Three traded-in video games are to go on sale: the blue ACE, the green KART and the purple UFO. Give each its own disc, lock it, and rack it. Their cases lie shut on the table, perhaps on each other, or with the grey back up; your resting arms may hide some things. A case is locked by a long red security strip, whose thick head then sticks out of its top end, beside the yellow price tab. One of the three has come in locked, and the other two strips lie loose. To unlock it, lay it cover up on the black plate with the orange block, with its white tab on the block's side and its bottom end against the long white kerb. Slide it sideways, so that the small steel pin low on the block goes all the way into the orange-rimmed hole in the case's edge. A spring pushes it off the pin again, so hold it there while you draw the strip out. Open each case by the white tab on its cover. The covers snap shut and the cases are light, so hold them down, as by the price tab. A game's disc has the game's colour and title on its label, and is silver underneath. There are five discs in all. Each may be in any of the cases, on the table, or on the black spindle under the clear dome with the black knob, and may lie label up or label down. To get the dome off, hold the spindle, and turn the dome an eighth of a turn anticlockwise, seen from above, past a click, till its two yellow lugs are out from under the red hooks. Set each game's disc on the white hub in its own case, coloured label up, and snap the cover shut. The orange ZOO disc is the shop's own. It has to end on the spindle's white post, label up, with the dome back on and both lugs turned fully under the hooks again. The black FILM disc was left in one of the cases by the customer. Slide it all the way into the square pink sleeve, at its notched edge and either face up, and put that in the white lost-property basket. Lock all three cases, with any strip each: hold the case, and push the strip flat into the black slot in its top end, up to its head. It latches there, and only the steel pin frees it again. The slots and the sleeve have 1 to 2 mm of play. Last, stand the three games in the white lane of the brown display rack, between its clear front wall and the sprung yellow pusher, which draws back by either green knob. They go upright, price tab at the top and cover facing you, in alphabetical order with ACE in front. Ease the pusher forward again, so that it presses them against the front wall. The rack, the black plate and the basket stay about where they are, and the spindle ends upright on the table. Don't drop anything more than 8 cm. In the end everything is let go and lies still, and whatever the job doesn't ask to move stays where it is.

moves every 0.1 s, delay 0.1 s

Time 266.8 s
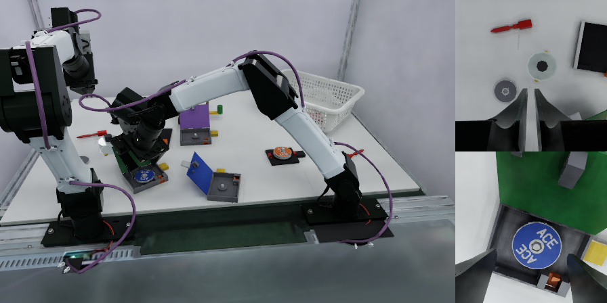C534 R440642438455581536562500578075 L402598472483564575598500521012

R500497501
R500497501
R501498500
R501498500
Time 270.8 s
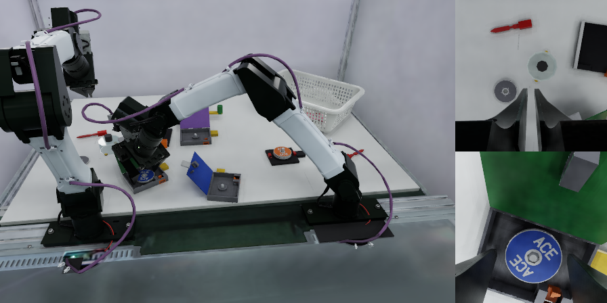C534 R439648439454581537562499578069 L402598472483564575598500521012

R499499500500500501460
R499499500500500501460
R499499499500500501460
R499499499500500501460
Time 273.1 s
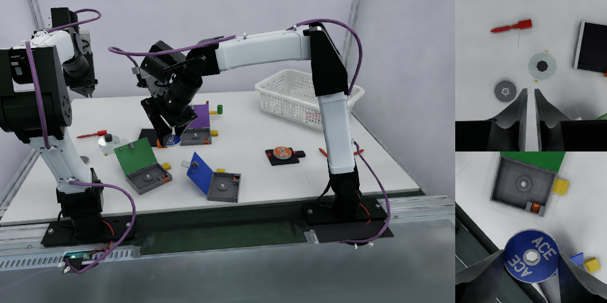C534 R464612431452581534559501581055 L402598472483564575598500521012

R545489490501491501490
R540491492501492501490
R535493493501491505490
R533497494502491507490
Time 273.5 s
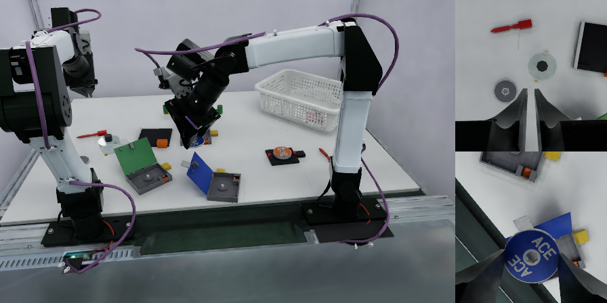C534 R478611427452582531553500585055 L402598472483564575598500521012

R525500496502493505490
R520505499502493507490
R513509501503493509490
R516525502502493508490
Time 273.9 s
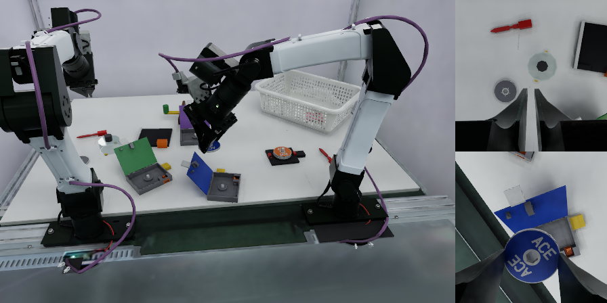C534 R488615426449581528549500587055 L402598472483564575598500521012

R512528503503494508490
R501520504503494509490
R493522505503495509490
R489521506502496508490
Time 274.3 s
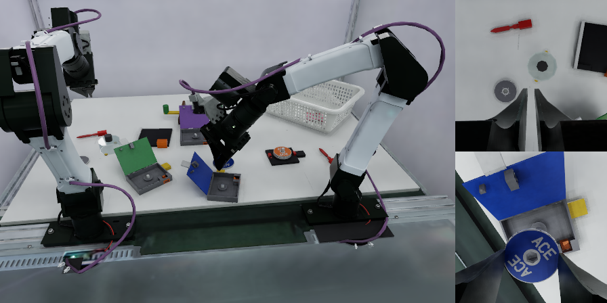C534 R496628426448581527546500589055 L402598472483564575598500521012

R488521506502496507490
R488516505502497506490
R490515504502497504490
R491512503501497503490
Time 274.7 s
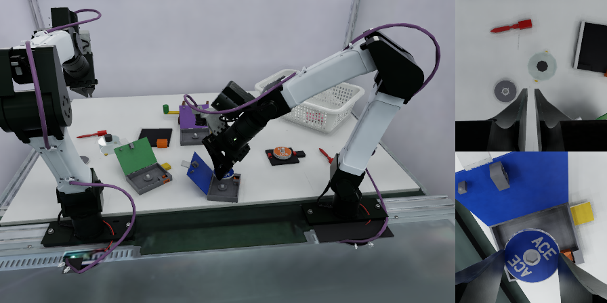C534 R496636426446580526545501589055 L402598472483564575598500521012

R493511503501498502490
R494511503
R496509502
R496507502
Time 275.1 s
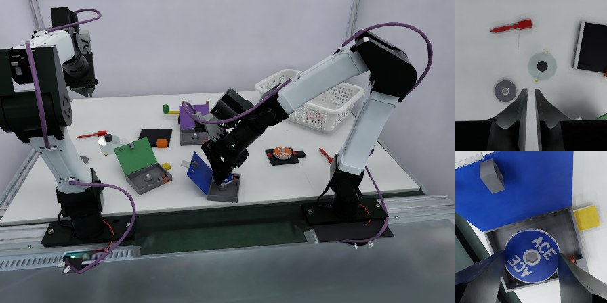C534 R496640427446580526545501589055 L402598472483564575598500521012

R496506502501498502490
R496506502
R497507502
R497505502
